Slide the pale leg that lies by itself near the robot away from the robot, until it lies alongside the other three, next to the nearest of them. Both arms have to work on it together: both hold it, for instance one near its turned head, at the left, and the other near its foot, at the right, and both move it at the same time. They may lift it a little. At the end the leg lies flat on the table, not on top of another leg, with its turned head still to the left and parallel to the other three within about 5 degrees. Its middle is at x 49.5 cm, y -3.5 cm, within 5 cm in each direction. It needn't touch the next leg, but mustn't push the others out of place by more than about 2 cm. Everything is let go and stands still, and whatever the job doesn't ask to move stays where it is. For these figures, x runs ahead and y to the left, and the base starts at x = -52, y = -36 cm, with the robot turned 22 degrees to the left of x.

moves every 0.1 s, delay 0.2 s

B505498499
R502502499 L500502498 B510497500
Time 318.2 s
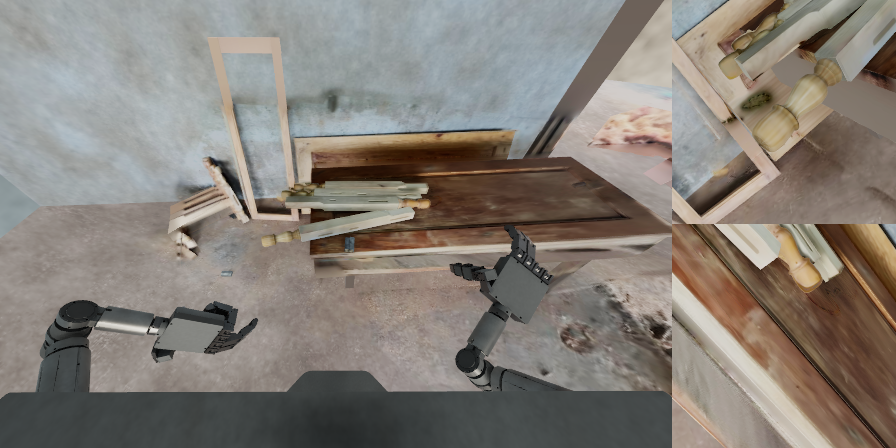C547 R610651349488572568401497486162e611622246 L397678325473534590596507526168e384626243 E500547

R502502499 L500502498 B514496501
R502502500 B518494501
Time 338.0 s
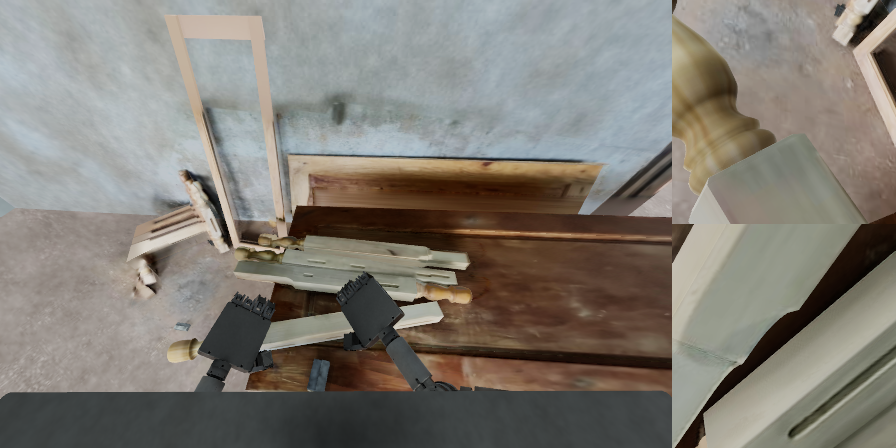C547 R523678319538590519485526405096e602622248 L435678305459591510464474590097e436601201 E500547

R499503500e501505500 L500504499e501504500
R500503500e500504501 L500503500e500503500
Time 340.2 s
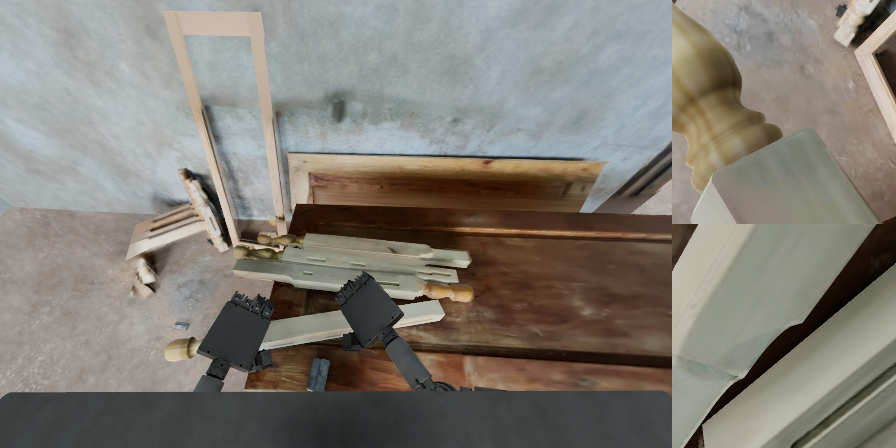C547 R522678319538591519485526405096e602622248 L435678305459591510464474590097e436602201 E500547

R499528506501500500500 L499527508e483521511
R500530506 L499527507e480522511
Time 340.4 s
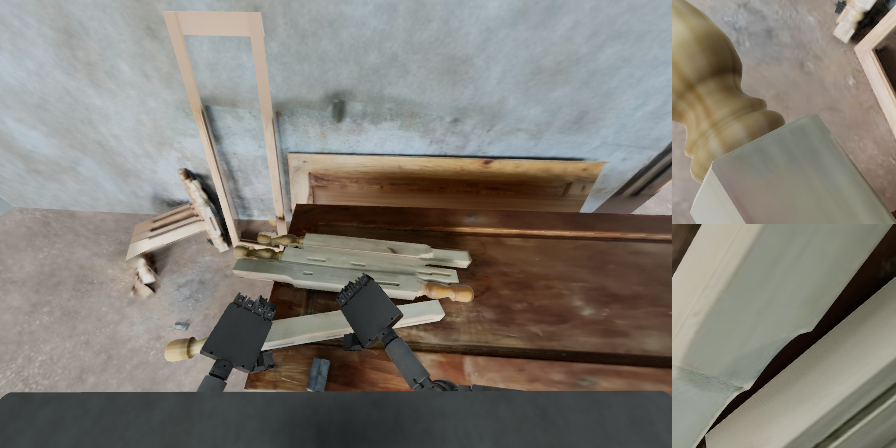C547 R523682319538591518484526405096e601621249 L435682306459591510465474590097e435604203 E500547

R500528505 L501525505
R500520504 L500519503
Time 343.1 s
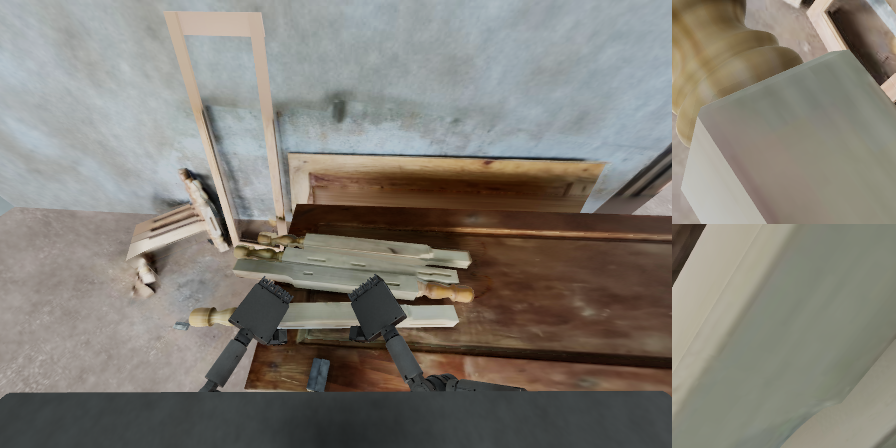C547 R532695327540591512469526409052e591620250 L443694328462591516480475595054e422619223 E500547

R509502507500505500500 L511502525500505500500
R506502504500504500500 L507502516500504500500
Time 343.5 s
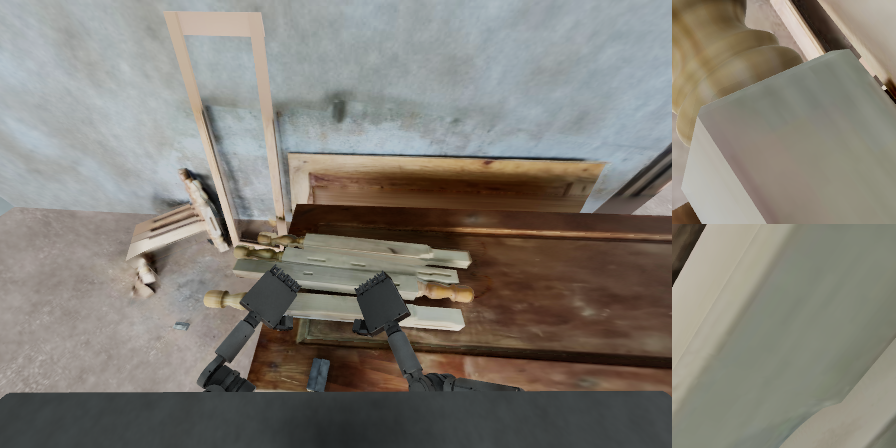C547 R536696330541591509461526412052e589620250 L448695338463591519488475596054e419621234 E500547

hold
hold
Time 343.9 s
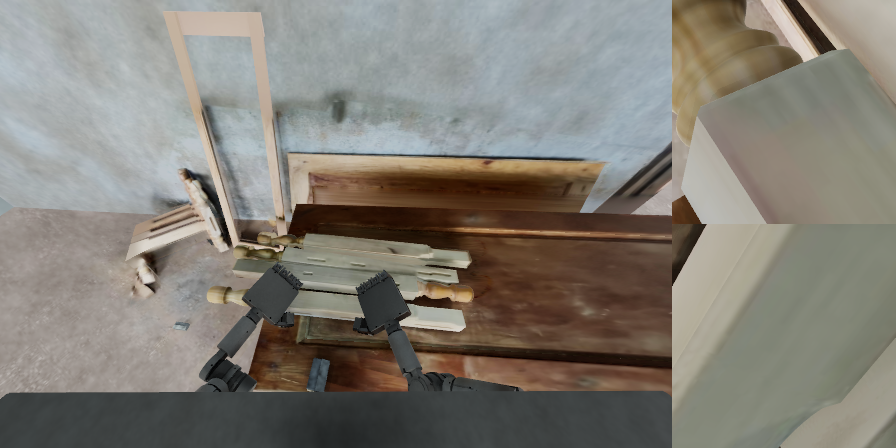C547 R537696331541591508460526412052e588620250 L449695340463591520489475596054e419621237 E500547

R500500498500501500527 L500500498500500500526
R499499498500500500509 L500499498500500500508
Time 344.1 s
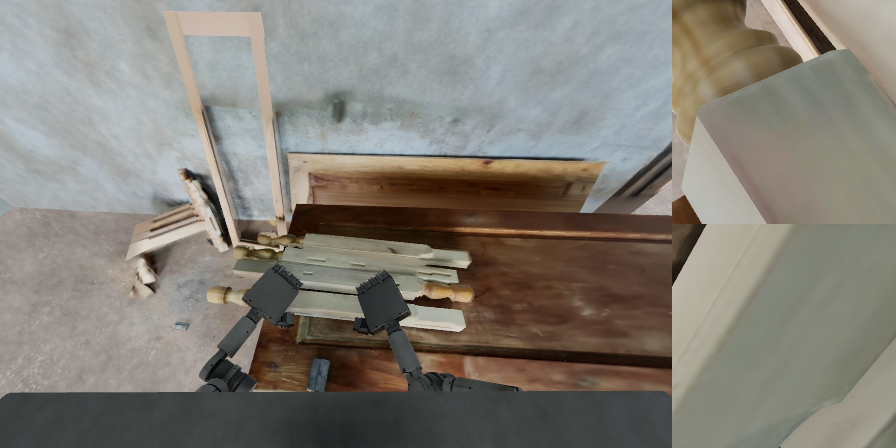C547 R537696331541591508460526412059e588620250 L449695340463591520489474596061e419621237 E500547

R500497498 L500497498
R500489497 L500489497
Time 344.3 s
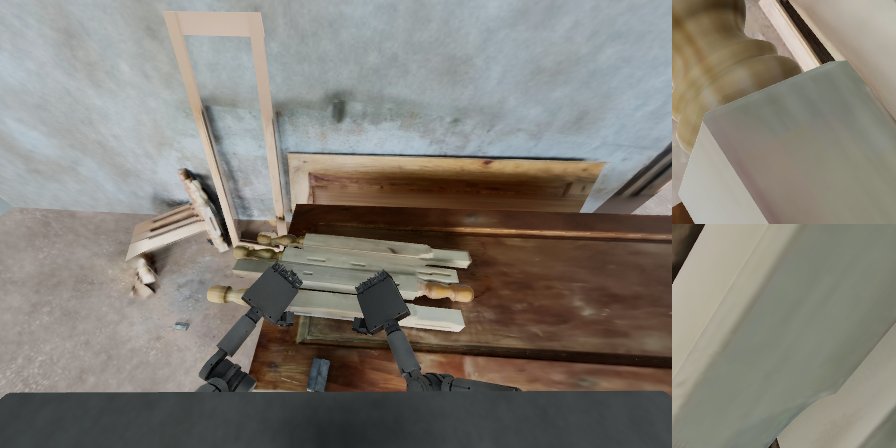C547 R536695331541591509460527412076e588620250 L449694341463591521489474596078e419621237 E500547

R500482496 L500482496
R500472493 L500472492
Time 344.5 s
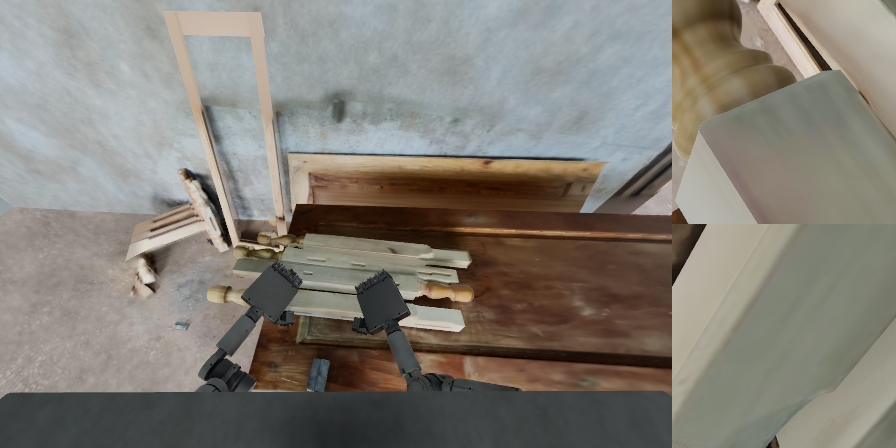C547 R536693330541591509460527412077e589620250 L449692341463590521489473596078e419621235 E500547

R499465489 L499465488
R500462483 L499461482
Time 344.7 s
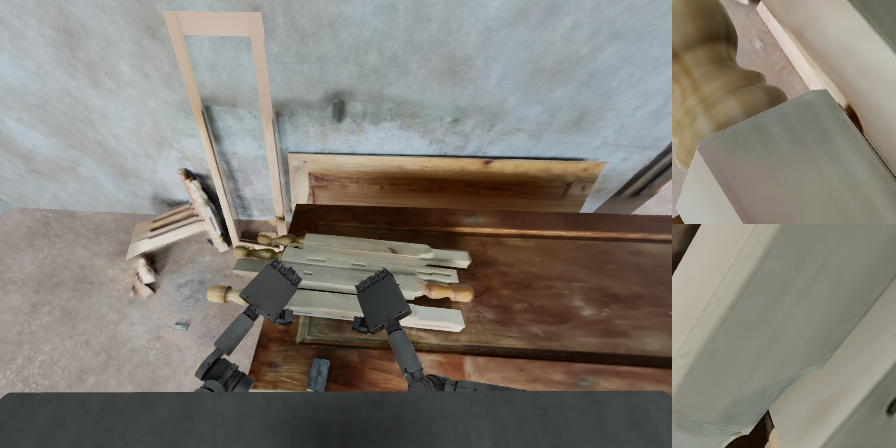C547 R536688329542590509460527412077e593621249 L449687340463590521489473596077e418622231 E500547

R498460478 L498459478
R497465475 L498463475
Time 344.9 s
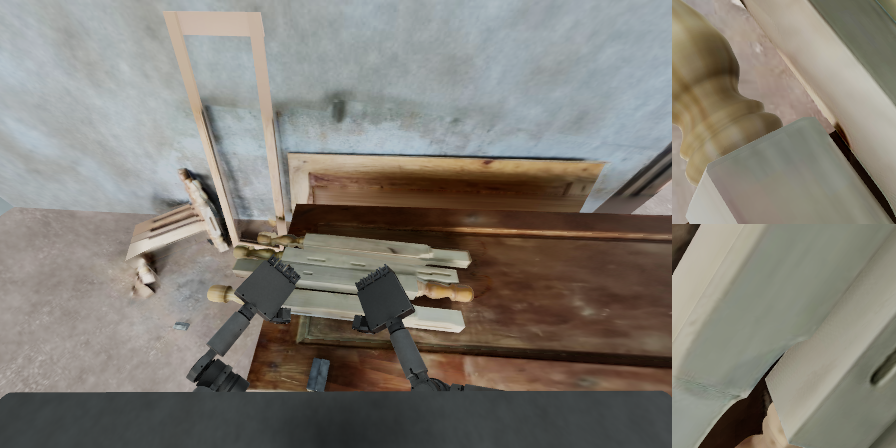C547 R536680326542590510460528412077e597622246 L448679337463590521489473596077e416622224 E500547

R497471474 L498470474
R498480479 L498480479
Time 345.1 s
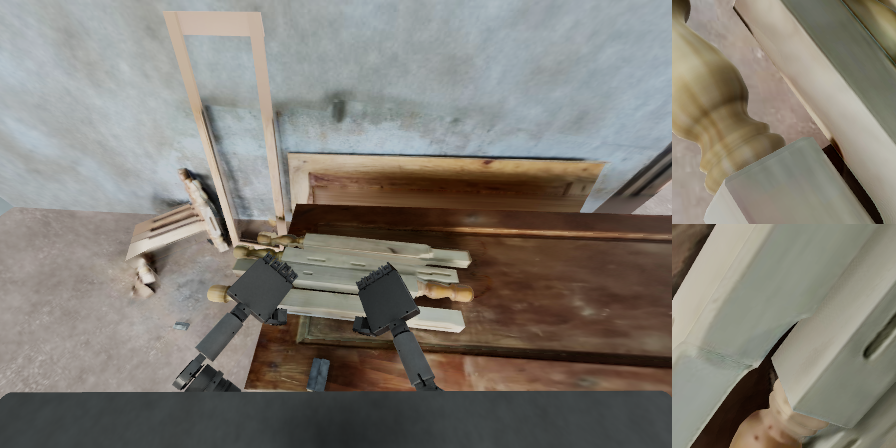C547 R535671322542590510460528413077e600623242 L448670332463590521489473596077e412621217 E500547

R498489485 L499488485
R499496493 L500495492
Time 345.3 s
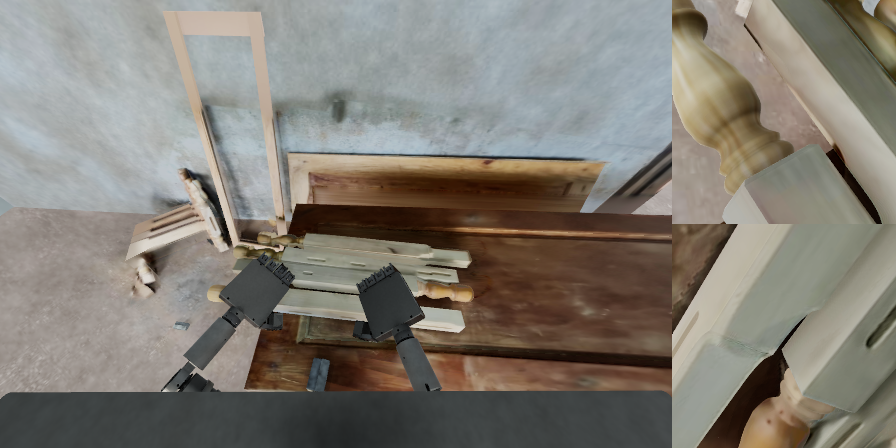C547 R535665317541591509460527413077e601624238 L447664327463590522489473596077e409620212 E500547

L501500497
L500501500
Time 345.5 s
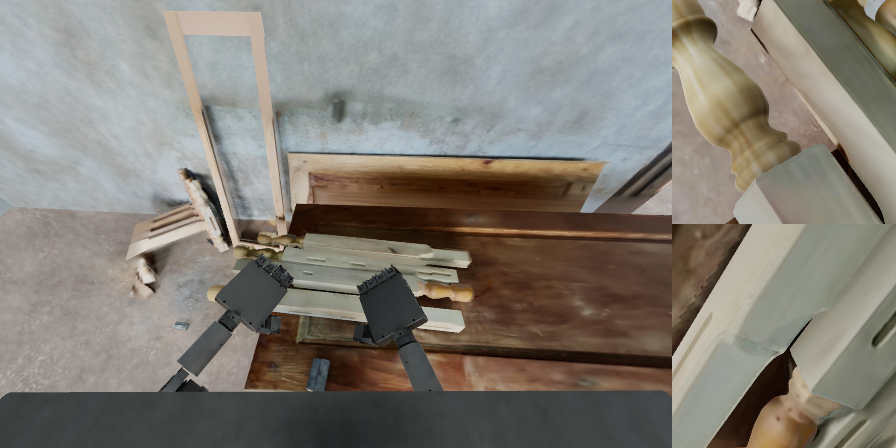C547 R535664314541591509460527413077e601624236 L447662325463590521489473596077e408620209 E500547

hold
hold
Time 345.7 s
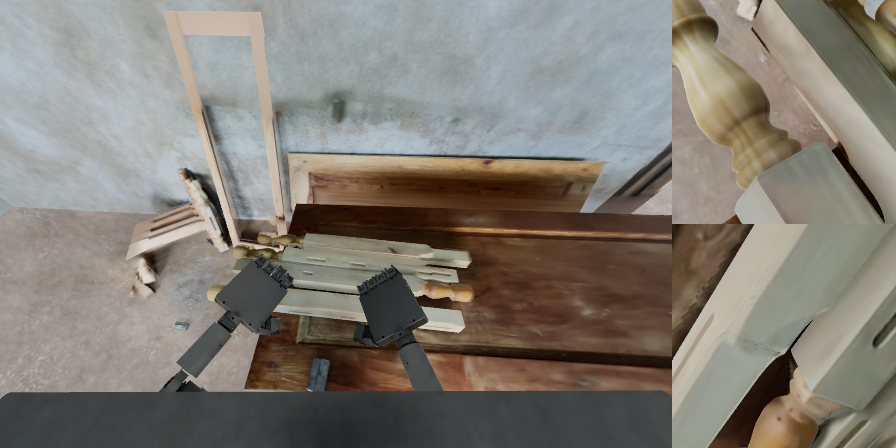C547 R535663314541591509459527413077e601624236 L447662324463590521490473596077e408619209 E500547

hold
hold
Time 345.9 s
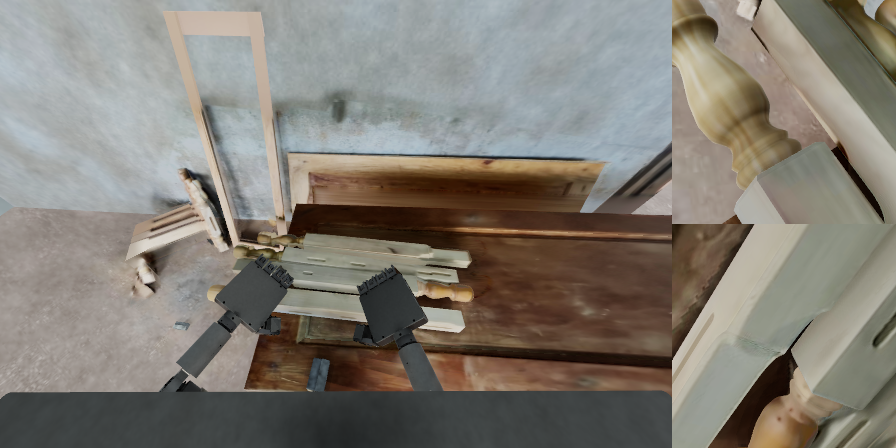C547 R535663314541591509459527413077e601624236 L447662324463590521490473596077e408619209 E500547

hold
hold
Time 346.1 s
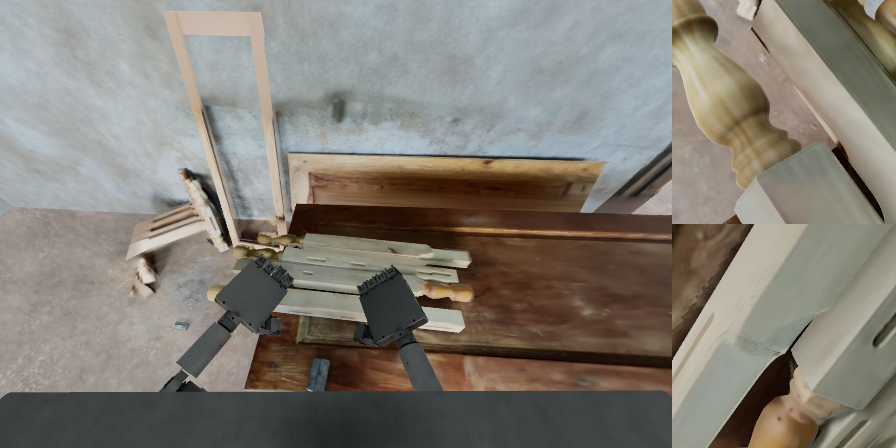C547 R535663314541591509459527413077e601624236 L447662324463590521490473596077e408619209 E500547

hold
hold
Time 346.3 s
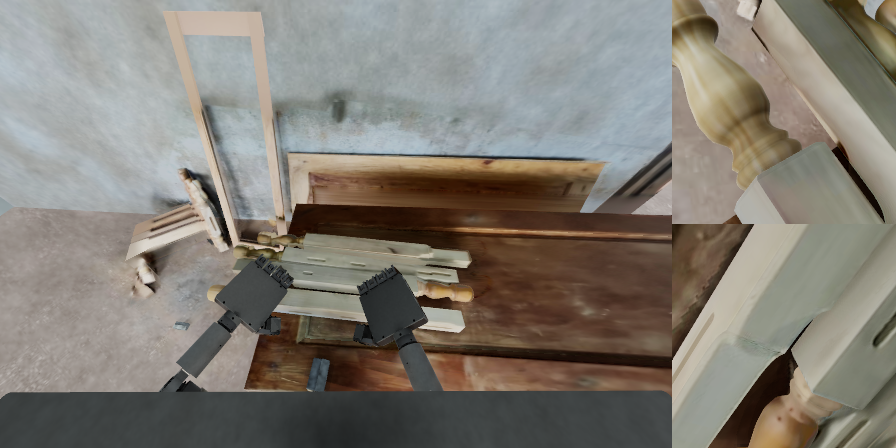C547 R535663314541591509459527413077e601624236 L447662324463590521490473596077e408619209 E500547

hold
hold
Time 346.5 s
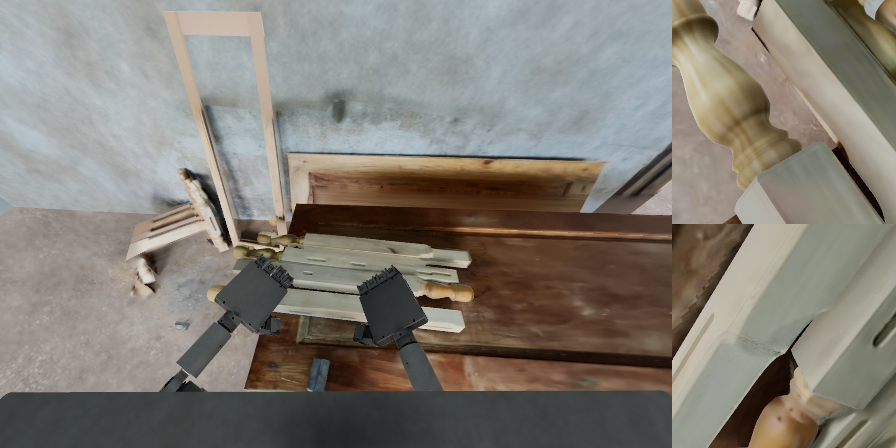C547 R535663314541591509459527413077e601624236 L447662324463590521490473596077e408619209 E500547

hold
hold
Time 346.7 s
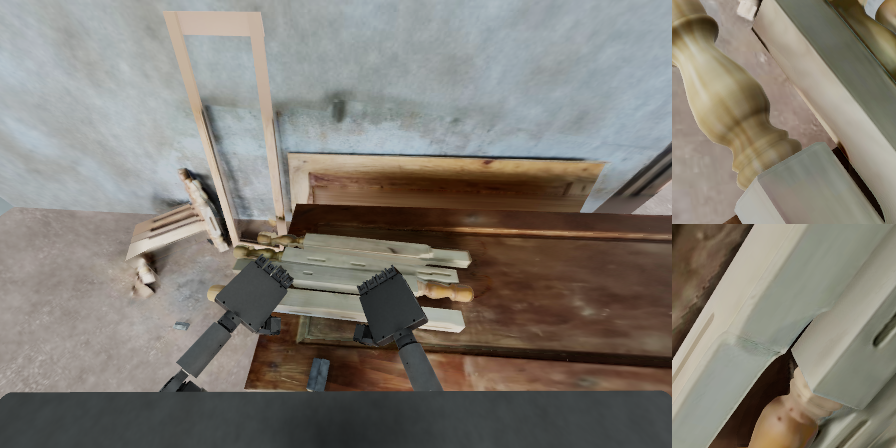C547 R535663314541591509459527413077e601624236 L447662324463590521490473596077e408619209 E500547

done
